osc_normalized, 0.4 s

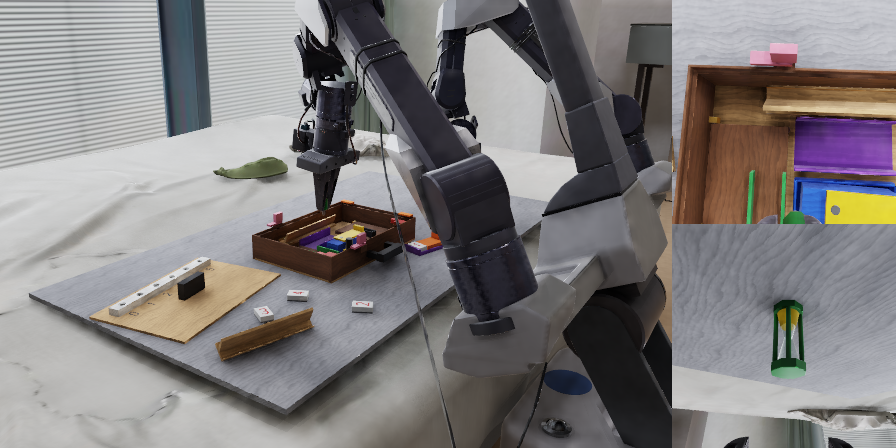R 304 -275 118, 47 -73 -50, 84 54 0, 38. L 358 81 119, 13 0 -99, 2 -100 0, 11. Camera -256 941 436, 54 -78 -32, -82 -57 0

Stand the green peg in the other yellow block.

[0.000, 0.000, 0.000, 0.000, 0.000, 0.000, 0.19, -0.192, -0.271, -0.040, 0.010, 0.007, -0.056, 1.00]
